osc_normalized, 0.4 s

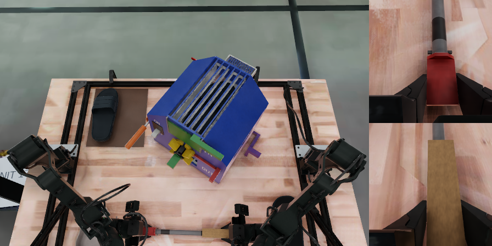R -237 -130 17, 3 70 -71, 100 -3 1, 28. L -230 132 14, -2 -71 -70, -100 3 0, 26. Camera -299 -2 1020, 43 1 -90, 1 -100 -1

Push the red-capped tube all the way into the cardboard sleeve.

[-0.006, 0.001, 0.007, 0.006, 0.003, -0.001, 0.70, -0.006, -0.143, 0.004, -0.004, 0.005, 0.001, 0.67]
